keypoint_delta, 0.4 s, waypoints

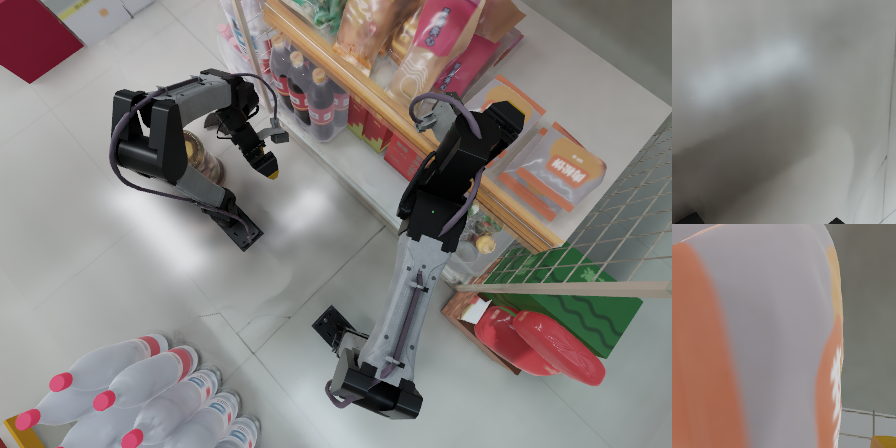R 280 429 268, 71 24 66, 17 -97 16, 49. L -189 737 323, 38 79 -49, 48 -62 -62, 94. Camera 939, 1 98 22, 100 -1 0

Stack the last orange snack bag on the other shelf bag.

R477495478499506498501498500 L500501500504496498497502501
